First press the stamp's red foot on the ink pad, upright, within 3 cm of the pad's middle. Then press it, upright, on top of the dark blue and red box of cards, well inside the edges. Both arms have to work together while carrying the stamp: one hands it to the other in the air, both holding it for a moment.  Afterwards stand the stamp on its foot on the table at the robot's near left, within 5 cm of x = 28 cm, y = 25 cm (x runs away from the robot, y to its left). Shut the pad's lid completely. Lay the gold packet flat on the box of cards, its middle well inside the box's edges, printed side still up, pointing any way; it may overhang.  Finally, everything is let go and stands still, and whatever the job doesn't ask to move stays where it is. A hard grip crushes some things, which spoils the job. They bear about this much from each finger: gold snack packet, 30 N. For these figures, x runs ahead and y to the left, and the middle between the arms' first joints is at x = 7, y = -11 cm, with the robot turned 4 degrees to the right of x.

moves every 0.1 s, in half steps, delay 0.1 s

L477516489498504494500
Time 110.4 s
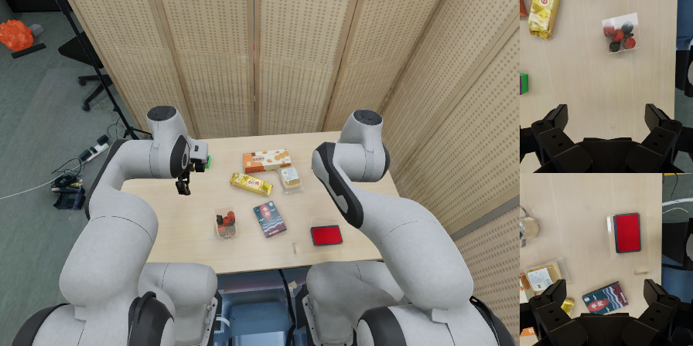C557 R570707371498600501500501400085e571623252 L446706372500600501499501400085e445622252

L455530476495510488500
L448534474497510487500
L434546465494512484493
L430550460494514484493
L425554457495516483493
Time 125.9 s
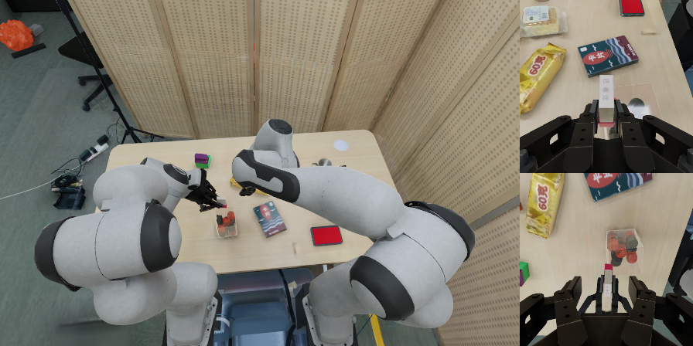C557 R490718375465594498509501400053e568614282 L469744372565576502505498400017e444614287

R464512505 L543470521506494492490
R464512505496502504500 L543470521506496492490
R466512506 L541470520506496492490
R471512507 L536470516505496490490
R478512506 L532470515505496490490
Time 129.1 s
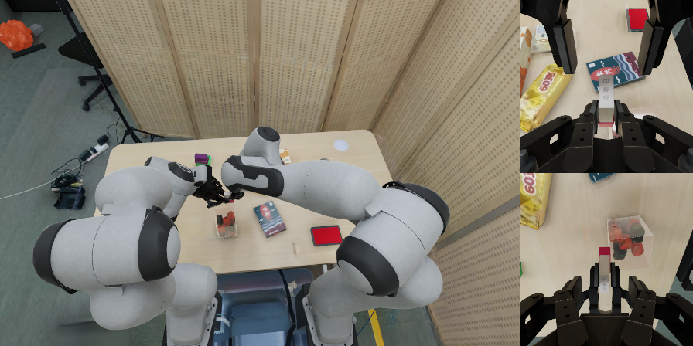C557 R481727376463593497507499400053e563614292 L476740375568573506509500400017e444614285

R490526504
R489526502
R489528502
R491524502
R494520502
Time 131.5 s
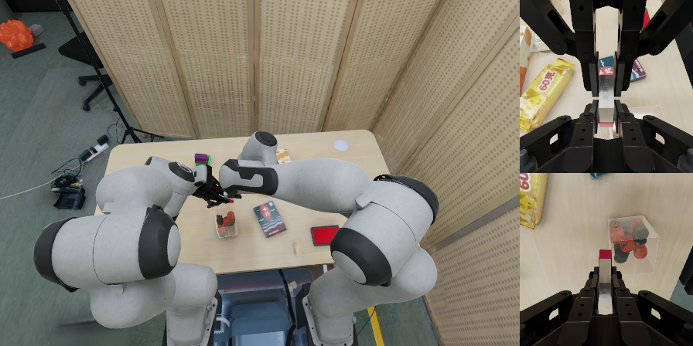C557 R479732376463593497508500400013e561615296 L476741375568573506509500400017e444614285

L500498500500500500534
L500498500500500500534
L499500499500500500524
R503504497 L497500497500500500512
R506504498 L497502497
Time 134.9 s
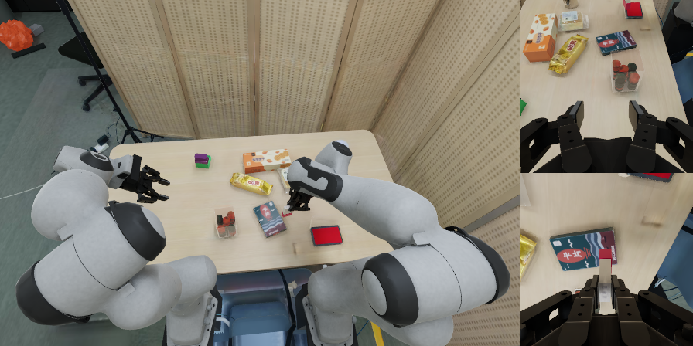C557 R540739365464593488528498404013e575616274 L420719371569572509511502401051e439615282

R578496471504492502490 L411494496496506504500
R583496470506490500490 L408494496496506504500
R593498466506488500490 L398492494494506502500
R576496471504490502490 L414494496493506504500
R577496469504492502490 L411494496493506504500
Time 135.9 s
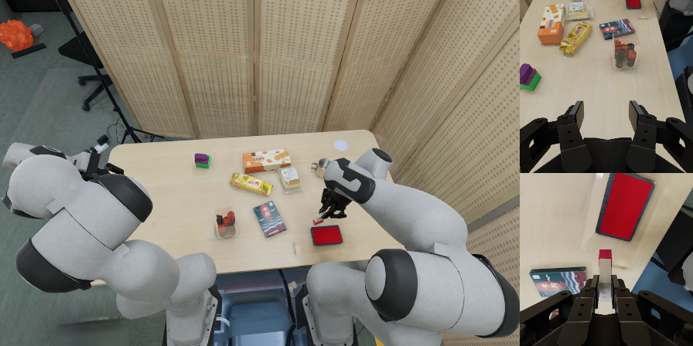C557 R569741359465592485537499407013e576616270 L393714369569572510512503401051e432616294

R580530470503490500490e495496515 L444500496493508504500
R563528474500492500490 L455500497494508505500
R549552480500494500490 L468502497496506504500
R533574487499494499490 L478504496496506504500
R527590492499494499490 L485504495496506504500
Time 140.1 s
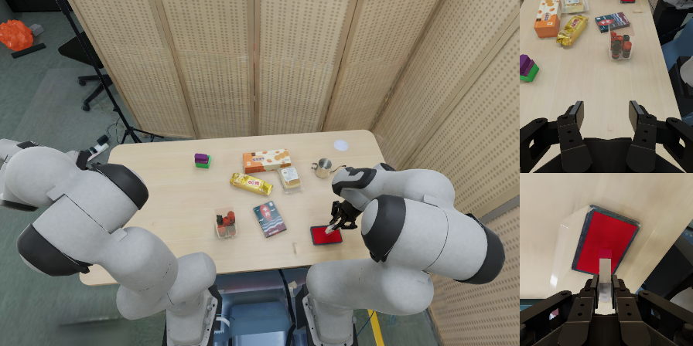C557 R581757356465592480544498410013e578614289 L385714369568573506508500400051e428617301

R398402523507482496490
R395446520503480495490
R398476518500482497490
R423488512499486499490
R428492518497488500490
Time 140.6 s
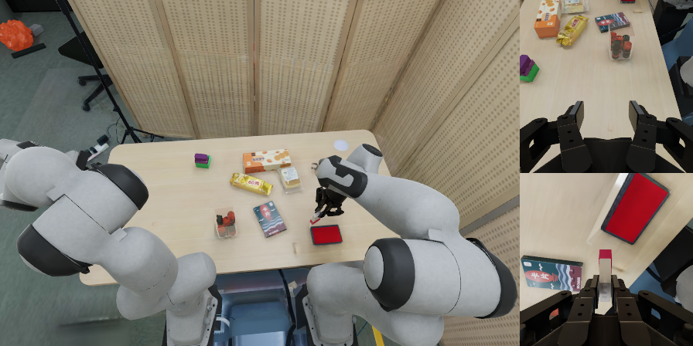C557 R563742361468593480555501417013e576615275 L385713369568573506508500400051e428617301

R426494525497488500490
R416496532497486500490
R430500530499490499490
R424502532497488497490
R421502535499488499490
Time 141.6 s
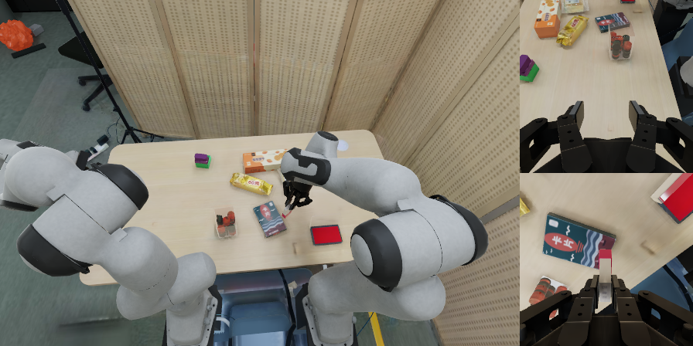C557 R534742369473593473572500430013e571614291 L385713369568573506508500400051e428617301

R429514531500490500490
R442536528499492499490
R456558523
R463572519500496500490
R474578515
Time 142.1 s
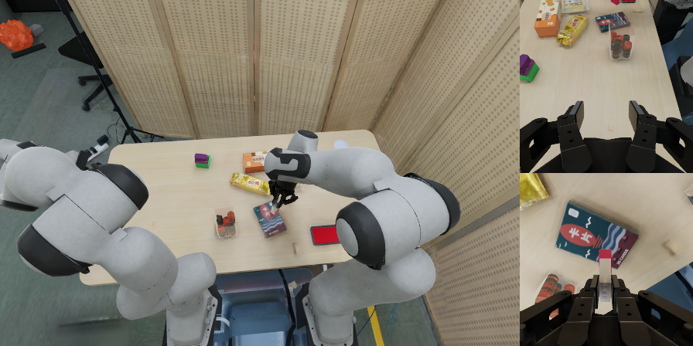C557 R523750372476593471576500435013e566616302 L384714369568573506509501400051e428617301

R481572512
R488558511
R491544511
R491526511
R488518511
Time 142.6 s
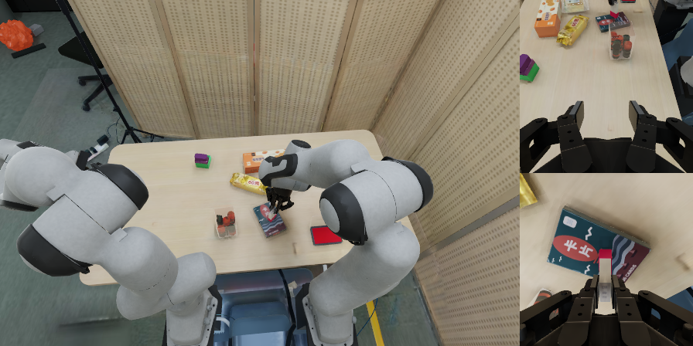C557 R523762373477593470577498436013e561618313 L384714369568573506509500400051e428617301

R488512511
R488512511
R490508509
R490510509
R490512509
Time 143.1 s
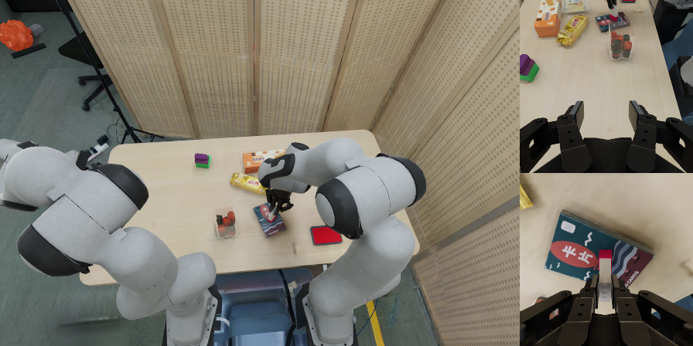C557 R523765373477593470577499436013e560619316 L384714369568573506509500400051e428617301

R490514509
R490516509
R491516508
R491516508
R491516508
R491516508
R491516508
R491516508
R491516508
R491516508
R491516508
R491516508
R491516508
R491516508
R491516508
R491478508
R491442508
R490394506
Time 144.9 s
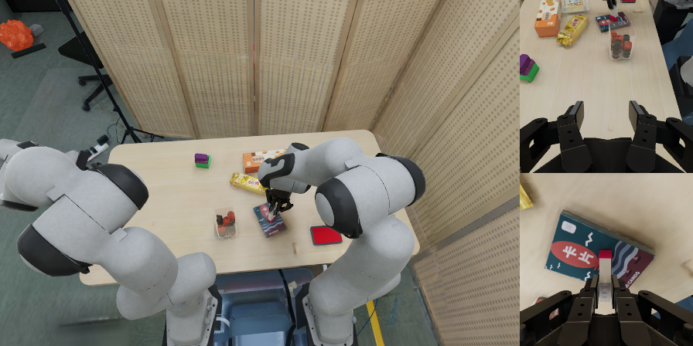C557 R522765373476592470577499436013e561619314 L384714369568573506509500400051e428617301

R490350504
R472326490
R481360487
R468368475
R453408464
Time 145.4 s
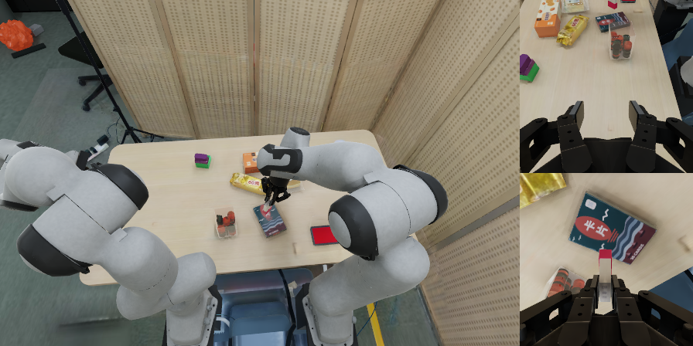C557 R517745374474592470577501436013e564616304 L384714369568573506509500400051e428617301

R436436458502498493490
R425454457502498493490
R440468465500498494490
R440474468
R434476470
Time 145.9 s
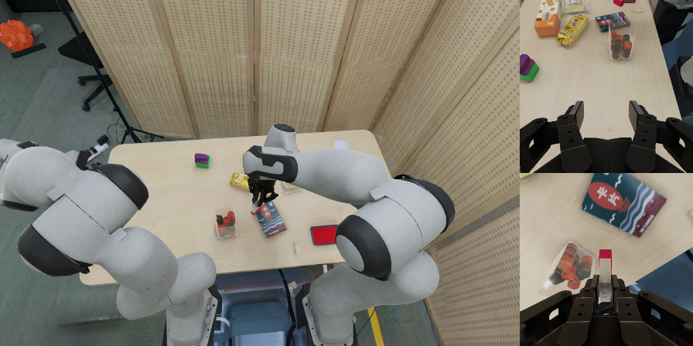C557 R504737368476592470578500437013e565615297 L384714369568573506509500400051e428617301

R423480470501502499490
R432482474
R425486475
R421490477501502501490
R411494477
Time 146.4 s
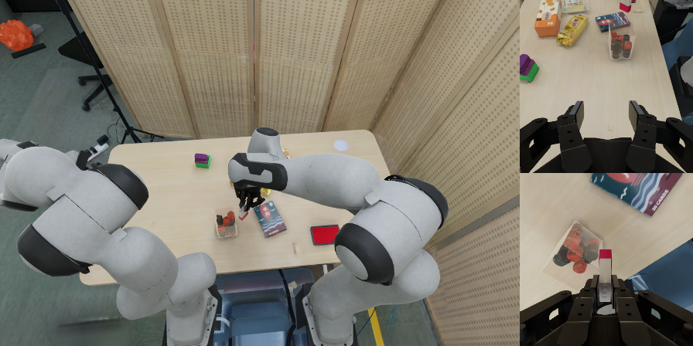C557 R492735362477593470579500439013e563615296 L384714369568573506509500400051e428617301

R426496483
R420496482
R416494481500502500490
R408492477
R422492481
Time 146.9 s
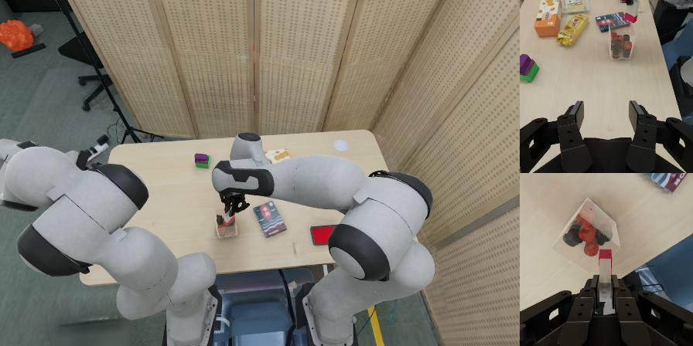C557 R478735357477593470580500440013e559615298 L384714369568573506509500400051e428617301

R418492479
R415494479500502500490
R408492477
R420492482
R418492482
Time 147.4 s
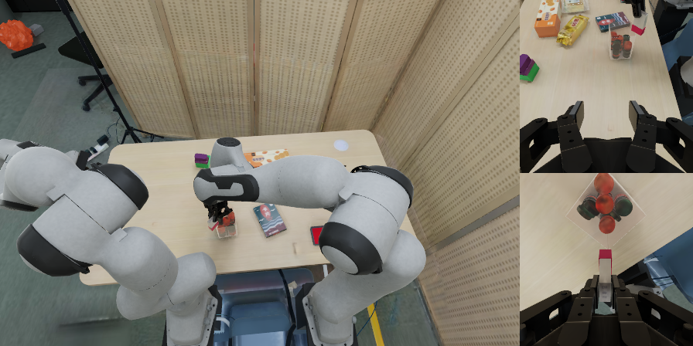C557 R462735351478593469580500440013e554617302 L384714369568573506509500400051e428617301

R418492482500500500490
R409492479
R426492485
R420494485
R419494486
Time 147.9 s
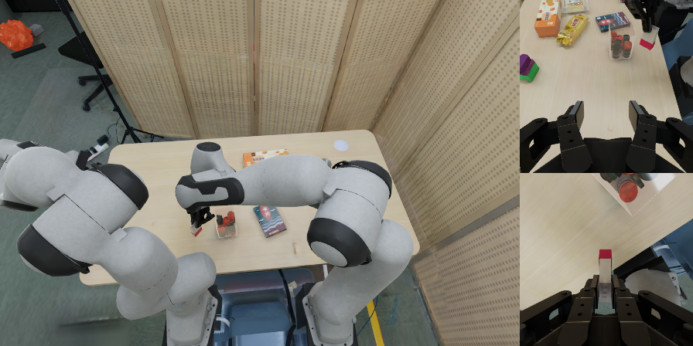C557 R448735345477592468581499441013e548620307 L384714369568573506509500400051e428617301

R410492483506500498490
R424492487
R420496485
R417498485
R409500482504500499490
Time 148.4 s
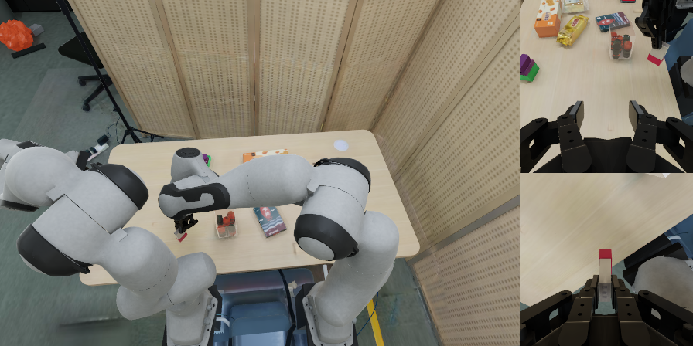C557 R434736341478592468581499442013e541623311 L384714369568573506509500400051e428617301

R424498487
R427518487
R431536491
R432548493504500499490
R445566495
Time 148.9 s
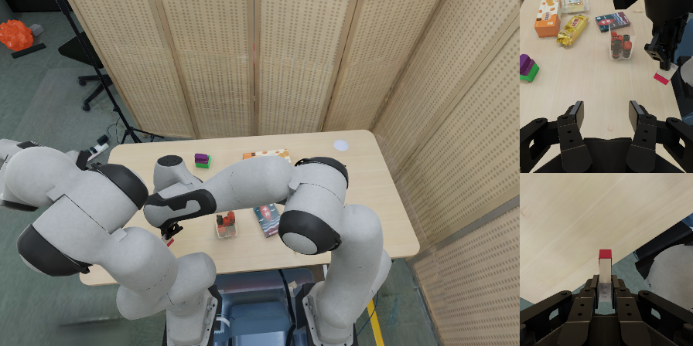C557 R423740337478592468582499442013e533628315 L384714369568573506509500400051e428617301

R457576500
R470578505
R481574512
R485562513
R486548515
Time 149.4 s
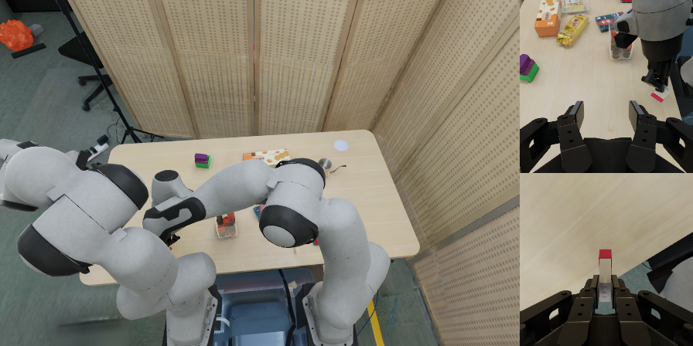C557 R418759334479592467581498442013e524637321 L384714369568573506509500400051e428617301

R486536515507498502490
R486518515505498503490
R486510515505498503490
R486506515505498503490
R486504515507498502490
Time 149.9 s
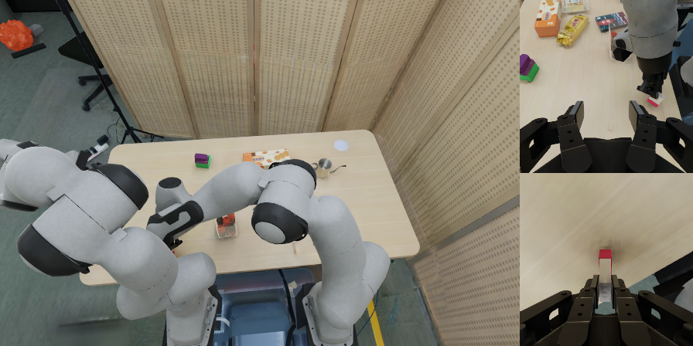C557 R418767334479592467581497441013e521641323 L384714369568573506509500400051e428617301

R488502513507498502490
R488502513507496502490
R488502513505496503490
R488510513505496503490
R489510515505498503490
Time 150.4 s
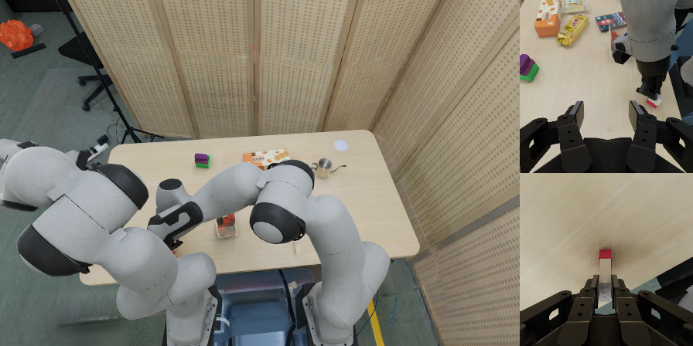C557 R418769334479592467581498442013e520642324 L384714369568573506509500400051e428617301

R489510515507498502490
R489510515507498502490
R491510514507498502490
R491510514506498500490
R491510514
R491510514
R491510514
R491510514
R491510514
R491510514
R491510514
R491510514
R491510514
R495506507503500500538
R499500501500500500538
R499500501500500500538
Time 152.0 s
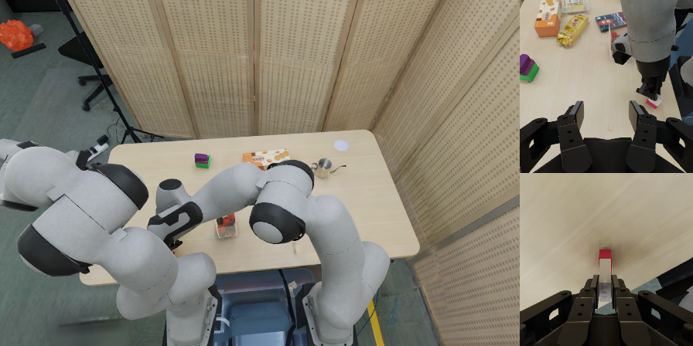C557 R418770334479592467581498442026e520642324 L384714369568573506509500400051e428617301

R497496503500500500525
R498452510501500501512
R499410517
R506364524
R518326527
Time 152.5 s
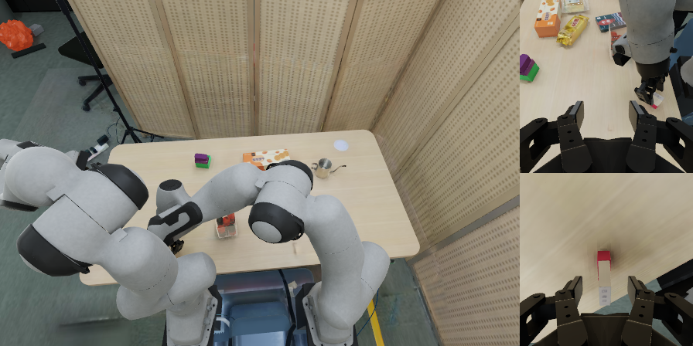C557 R418769334479592466581497442051e520642324 L384714369568573506509500400051e428617301

R521350521
R547380520500506497500
R570414516498512494500
R594438516498514491500
R582454511499512493500
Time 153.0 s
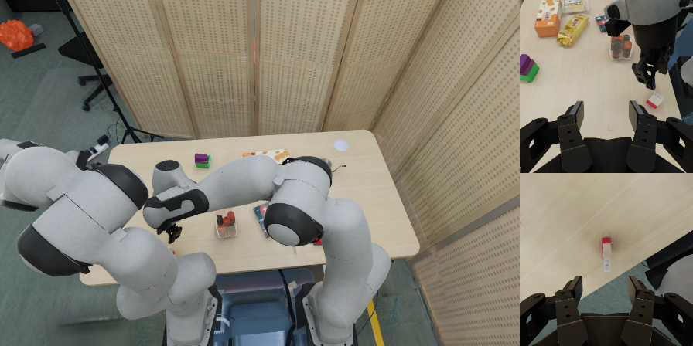C557 R421749340479592467581497441051e529633320 L384714369568573506509500400051e428617301

R590462511501512492493
R596466512499512490493
R607470512499514490494
R593470511499512493500
R597470513499514493500
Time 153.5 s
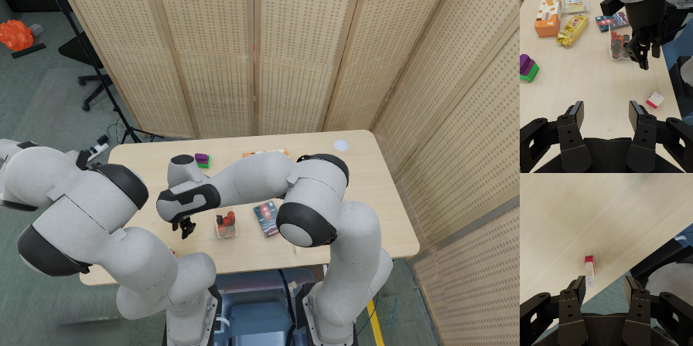C557 R436748344482593466576491435044e536628317 L384714369568573506509500400051e428617301

R603470514501512492500
R611472514499514490500
R594470510499510493500
R596470512499512493492
R598470512500512494492
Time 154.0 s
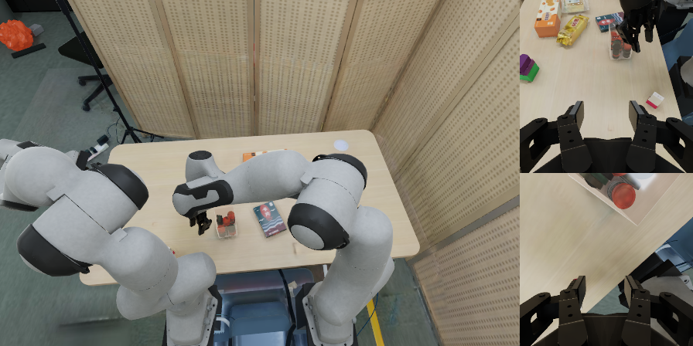C557 R451748348485593466570486430043e542624314 L384714369568573506509500400051e428617301

R608472514499512493494
R591474510500510494500
R596474512500510494500
R597474510500510494500
R607474512499512493500
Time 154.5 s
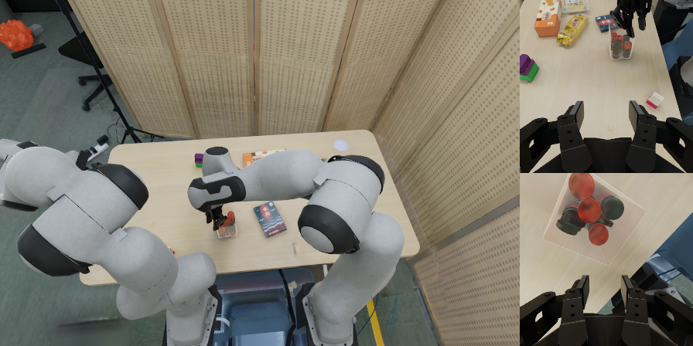C557 R465749352487593466564482426037e548621311 L384714369568573506509500400051e428617301

R590474508500510494500
R594474510500510494492
R597474510501510492492
R607476512501510492494
R593476511502508493500
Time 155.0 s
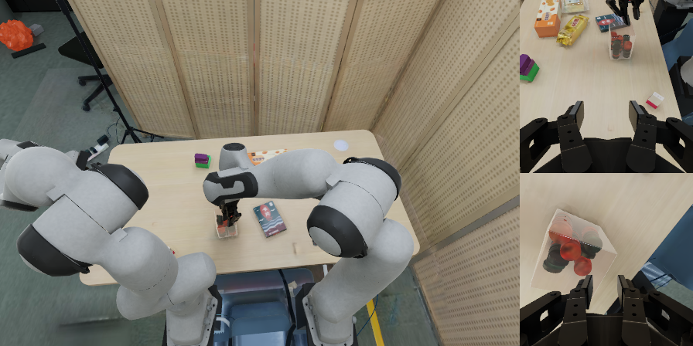C557 R480749355489593465558477421029e552619309 L384714369568573506509500400051e428617301

R597476513503508492500
R603478514502508490500
R612478516502510487500
R596478512502508490500
R598478512502508490492
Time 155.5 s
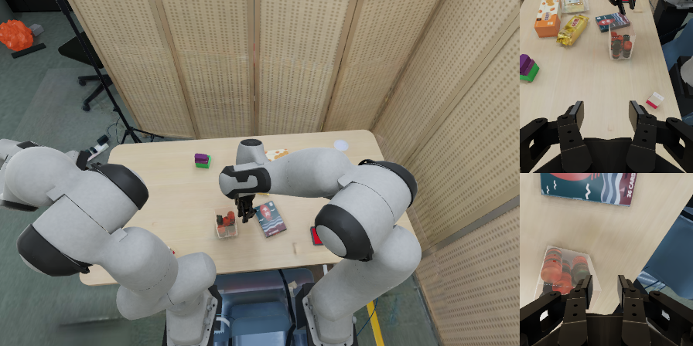C557 R493749359490593464552474418029e556617307 L384714369568573506509500400051e428617301

R601478512504508489492
R611480514502508487493
R594478510502508490500
R596478509502508490500
R599478509501508489500
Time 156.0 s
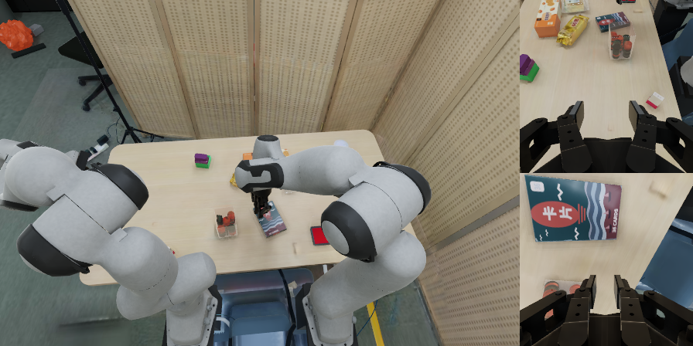C557 R509750364492593463544470415021e560616305 L384714369568573506509500400051e428617301

R608480511502508487500
R592480507502508490500
R593480509502510490492
R597480508501510489492
R606480511501510489494
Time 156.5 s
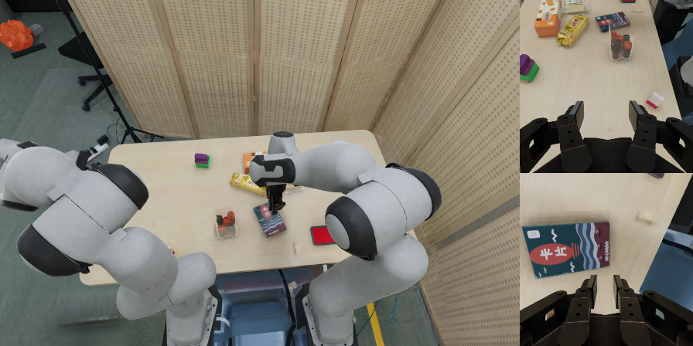C557 R522750367494593463538467413017e563616305 L384714369568573506509500400051e428617301

R589478507501508489500
R592478507501508489500
R594480507501508489500
R603480511502510487500
R587480508502510490500
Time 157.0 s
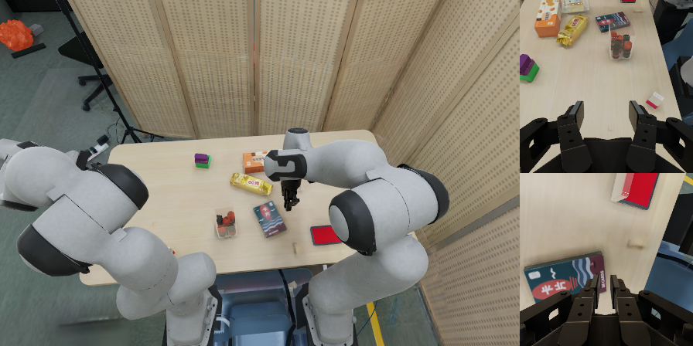C557 R537750371497592462530464412014e565616306 L384714369568573506509500400051e428617301

R590480508501510489492
R593480509501510489492
R600480513499510487493
R583480509499508490500
R584482514498510489500
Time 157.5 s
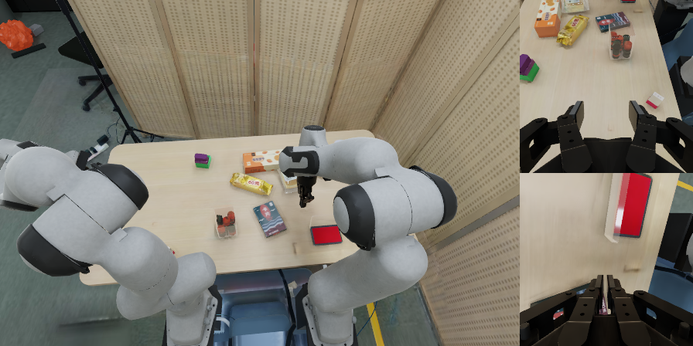C557 R553751374499592461522463410006e568616307 L384714369568573506509500400051e428617301

R588484518498510489500
R598486523498510486490
R582488521498510489494
R581508519497510487495
R575524519495508488500
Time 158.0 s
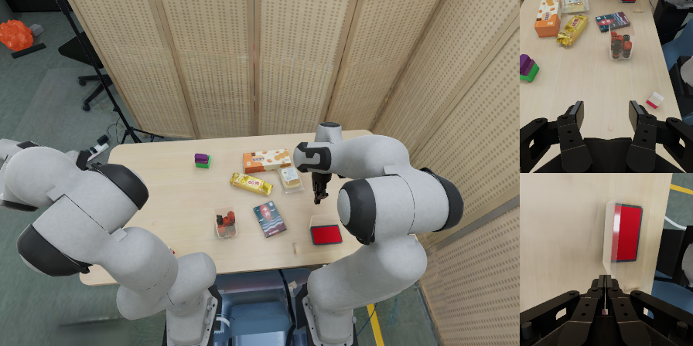C557 R568750377500592461514462409001e570617309 L384714369568573506509500400051e428617301

R566528517495506488500
R549540516498504491500
R534544515499502493499
R525542513500500494499
R521536511
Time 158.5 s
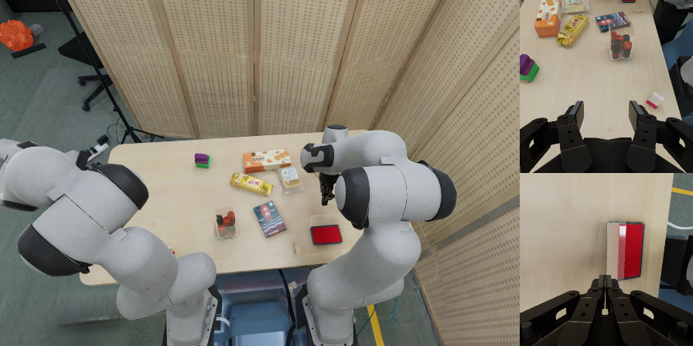C557 R575757378502591459510459409001e570618315 L384714369568573506509500400051e428617301

R518528511
R518520511
R515514511
R515512511
R514512509
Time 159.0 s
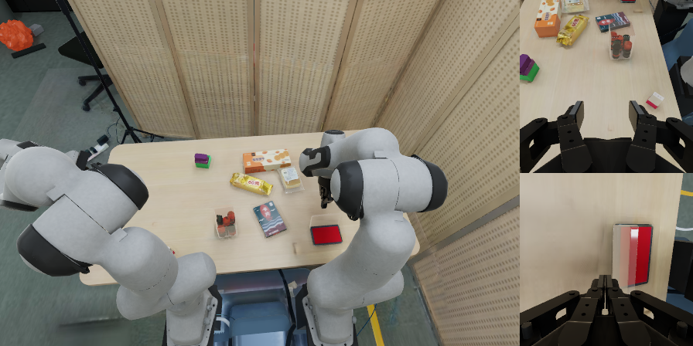C557 R576763378503591458509458410001e570621321 L384714369568573506509500400051e428617301

R514512509
R514510509
R512504511
R511500509
R511496509
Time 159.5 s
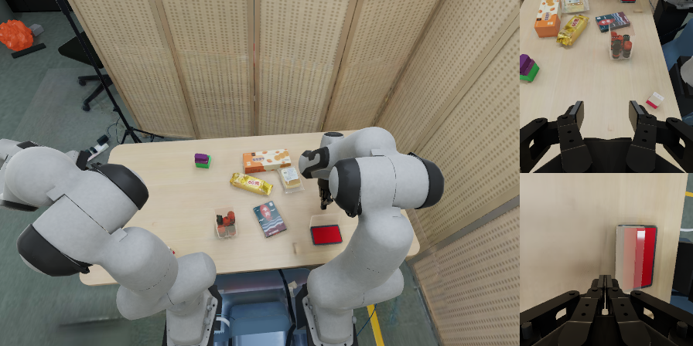C557 R576766378503591458509458410001e570621323 L384714369568573506509500400051e428617301

R511494509
R511494509
R511494509
R508494506
R505496503
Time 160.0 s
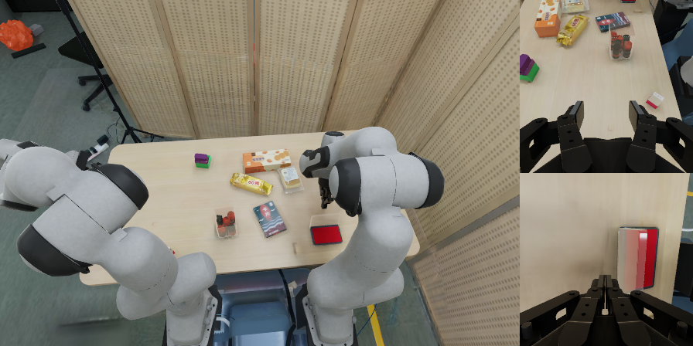C557 R577765380503591459509459409001e570622323 L384714369568573506509500400051e428617301

hold
hold
R497498497
R497498497
R497498497
R497498497
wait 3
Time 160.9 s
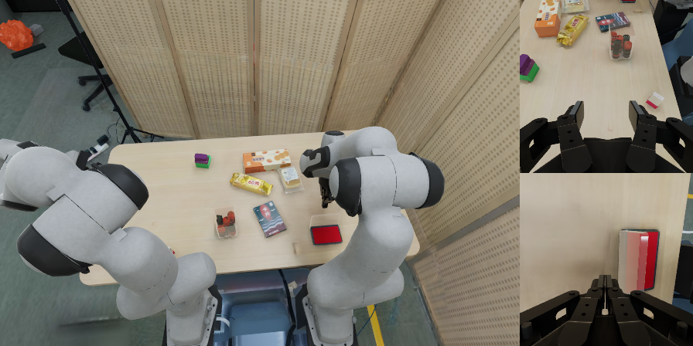C557 R577765380504591459510459409001e570621322 L384714369568573506509500400051e428617301

hold
R503496468
R505496439
R507496411
R507496396
R505494418
R505506421506504500499
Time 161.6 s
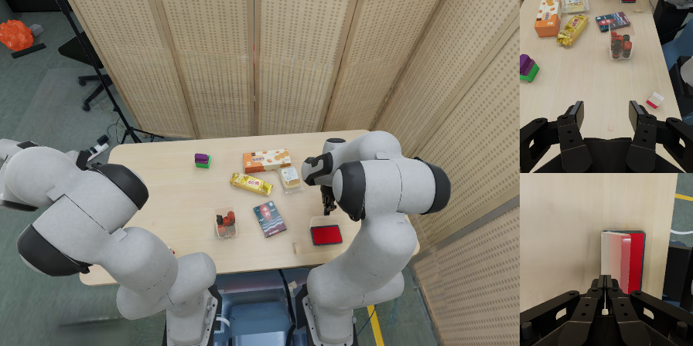C557 R579766368504590457510457410001e571620318 L384714369568573506509500400051e428617301

R506518425507504499499
R505520439506504498499
R506530447
R505534458
R505536466
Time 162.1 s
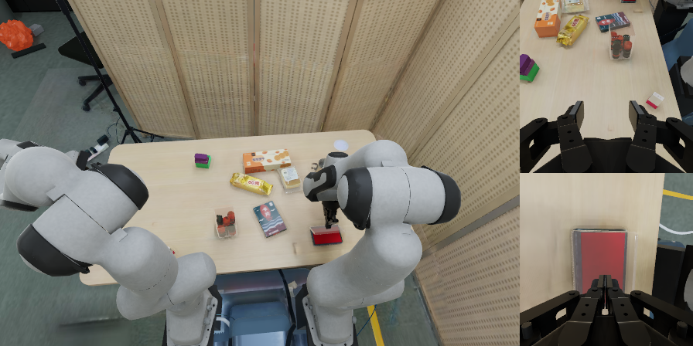C557 R579771357504591458510458410001e572618314 L384714369568573506509500400051e428617301

R506534473
R507534481
R508534488
R509534492
R510534494
